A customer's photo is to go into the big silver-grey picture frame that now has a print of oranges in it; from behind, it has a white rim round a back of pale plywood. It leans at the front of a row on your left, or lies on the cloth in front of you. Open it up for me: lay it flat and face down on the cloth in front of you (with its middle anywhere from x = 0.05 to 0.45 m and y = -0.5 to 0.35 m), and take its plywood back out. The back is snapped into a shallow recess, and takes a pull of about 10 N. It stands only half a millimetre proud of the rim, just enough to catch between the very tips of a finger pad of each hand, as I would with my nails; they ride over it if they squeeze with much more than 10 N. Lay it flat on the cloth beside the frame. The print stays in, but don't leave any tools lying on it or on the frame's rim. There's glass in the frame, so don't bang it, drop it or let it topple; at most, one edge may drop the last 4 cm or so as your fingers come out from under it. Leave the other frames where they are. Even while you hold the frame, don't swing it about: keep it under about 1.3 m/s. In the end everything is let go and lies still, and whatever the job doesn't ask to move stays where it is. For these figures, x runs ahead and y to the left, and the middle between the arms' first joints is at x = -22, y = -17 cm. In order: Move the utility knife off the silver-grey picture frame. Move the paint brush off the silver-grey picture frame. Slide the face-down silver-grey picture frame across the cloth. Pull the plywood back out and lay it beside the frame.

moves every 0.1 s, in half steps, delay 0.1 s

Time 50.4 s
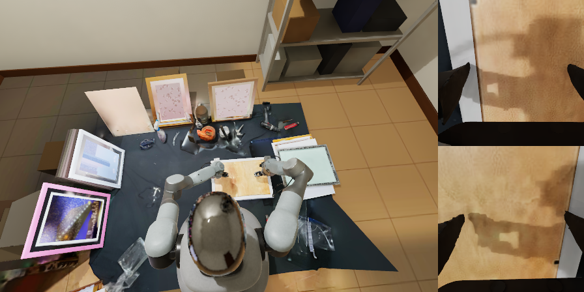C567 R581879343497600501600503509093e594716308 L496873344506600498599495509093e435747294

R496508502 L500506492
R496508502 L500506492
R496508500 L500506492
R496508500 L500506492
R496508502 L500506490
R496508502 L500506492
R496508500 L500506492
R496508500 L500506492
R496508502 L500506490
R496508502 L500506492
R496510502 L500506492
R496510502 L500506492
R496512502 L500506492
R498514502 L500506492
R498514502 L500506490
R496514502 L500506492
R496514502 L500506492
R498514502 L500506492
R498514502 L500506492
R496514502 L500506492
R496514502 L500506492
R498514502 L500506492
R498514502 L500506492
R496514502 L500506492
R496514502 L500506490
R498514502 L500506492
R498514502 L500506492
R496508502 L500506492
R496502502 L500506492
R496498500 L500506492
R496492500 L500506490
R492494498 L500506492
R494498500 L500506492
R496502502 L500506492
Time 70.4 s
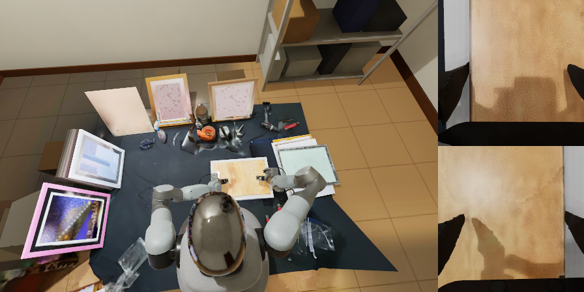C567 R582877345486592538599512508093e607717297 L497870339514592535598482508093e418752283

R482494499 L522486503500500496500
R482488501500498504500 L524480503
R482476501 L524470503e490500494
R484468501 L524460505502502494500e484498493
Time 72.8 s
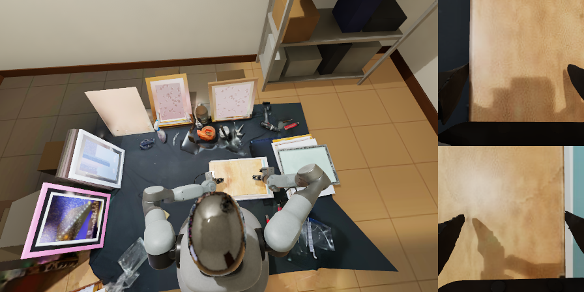C567 R568869344484591538599514508093e607712299 L483862338515592535598481509093e403747278

R379496486500498506500e480530505 L416494492e432480459
R377496486500500506500 L416492492e434480453
R374496488500498506500 L414494490
R376496488500498506500 L416494492
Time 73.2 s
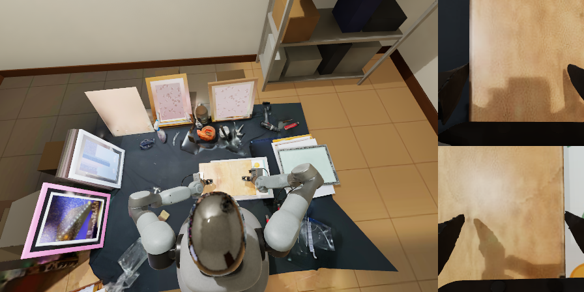C567 R547869342483591538599515508093e602717301 L462862336515592535598481509093e390741271

R378496488500498506500e466536508 L416494492
R379494486500498506500e466540504 L416494492
R377494486500498508500 L416494492
R376494488500498508500 L414494494e460474458
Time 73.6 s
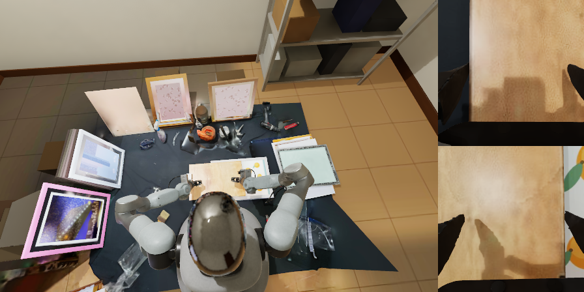C567 R526868340481591538598517508093e594723304 L441862334515592535598481509093e379734264

R376494488500498506500 L414496494e464476456
R376494490e446544503 L414498494
R376494490502498506500e448546498 L414498496
R376496488500500508500 L414500496
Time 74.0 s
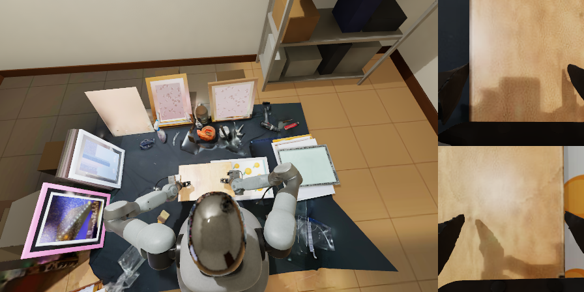C567 R508868338480591537598518508093e585729306 L423862332515592535598481509093e373729257

R376496490500500508500 L414502494
R376494492500498506500 L412504494
R376494490502498506500 L414504492e487488473
R376496490502498506500e435550479 L414504492e489492473
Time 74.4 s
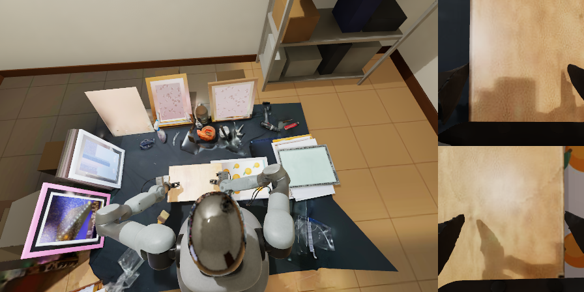C567 R487868336478590537598520508093e572737306 L402862331515592536598481508093e368723253

R376498488500500506500e437554471 L414504494
R381498486498502508500 L416504496
R378496490500500508500 L416506496
R410514492 L446526497
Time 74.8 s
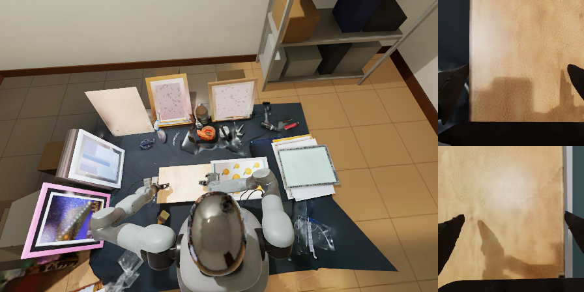C567 R464869334476590537597522508093e558746301 L379863329515592536598481509093e367723250

R438532493e454544460 L476546497
R472544495e474544455 L510554500
R480542493 L518548501
R480526495 L520534503
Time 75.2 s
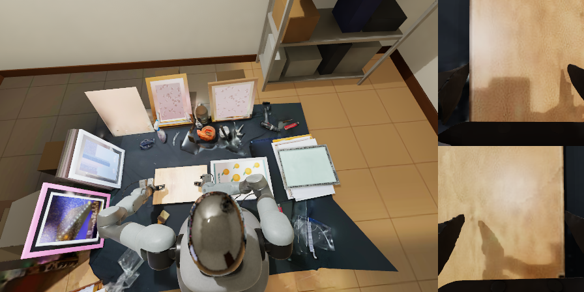C567 R459876334476590537597523508093e551751297 L374871328514592536598481509093e370727251

R480516497 L520526503e518528501
R480504495e493514484 L520514503e510518496
R480498495e499510488 L522506503
R482496493 L524500505
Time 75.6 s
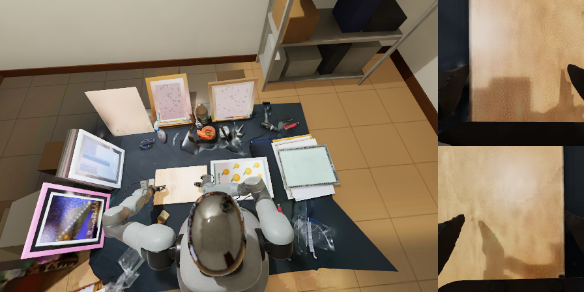C567 R458880334476590537597523508093e549754294 L373875328514592535598482509093e373732252

R484496495 L526500505
R484496495 L524500505
R484494495 L524500505
R484494495 L524500505
R484494495 L524500505
R484494495 L524500505
R484494495 L524500505
R484494495 L524500505
R484494495 L524500505
R484494495 L524500505
R490496496 L518500505
R496498496500498502500 L510500504500502498500
R502500498 L502500502
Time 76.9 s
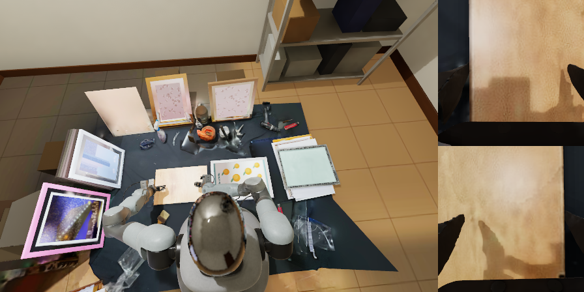C567 R458880334476590537597523508093e550754293 L374875328515592535598481509093e373731252

R506502500500498498500 L496498504
R512486501e520504493 L492482502
R514470503e534502498 L484464501500500502500
R516446499 L478438499
